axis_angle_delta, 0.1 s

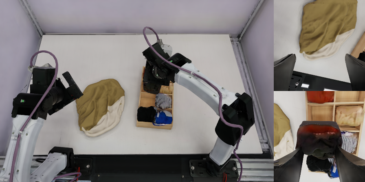R 329 -52 171, 54 9 -84, -7 -98 -16, 51. L 214 278 220, 64 3 -77, 43 -84 32, 86. Camera -171 13 947, 50 1 -87, 2 -100 0

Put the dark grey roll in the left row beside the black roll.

right position: -3.1 0.7 -0.5; rotation: 0.85 -0.43 -0.30 1.6; gripper: 1.0
left position: 0.0 0.0 0.0; gripper: 8.7
